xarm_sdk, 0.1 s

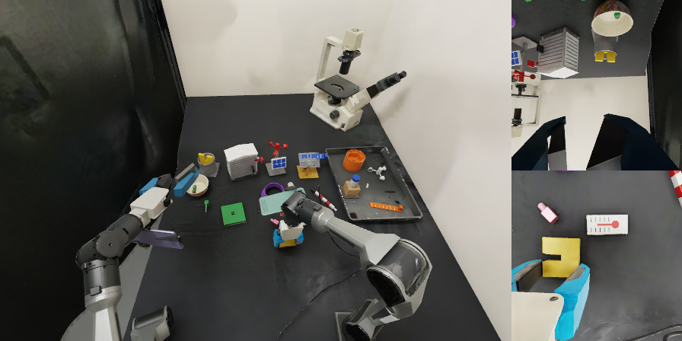R 265 -111 24, 15 0 -99, 13 -99 2, 60. L 331 257 269, 87 -16 -47, 18 98 -1, 83. Camera -112 -6 858, 66 1 -75, 1 -100 -1
right.set_servo_cartesian([265.3, -110.5, 24.0, 179.0, -8.8, 7.9])
right.set_gripper_position(340)
left.set_servo_cartesian([331.0, 257.3, 268.8, -178.3, 61.7, 171.2])
left.set_gripper_position(470)

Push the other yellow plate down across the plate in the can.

right.set_servo_cartesian([267.1, -106.9, 43.7, 180.2, -9.8, 7.3])
right.set_gripper_position(281)
left.set_servo_cartesian([331.2, 257.3, 268.7, -178.3, 61.7, 171.2])
left.set_gripper_position(477)
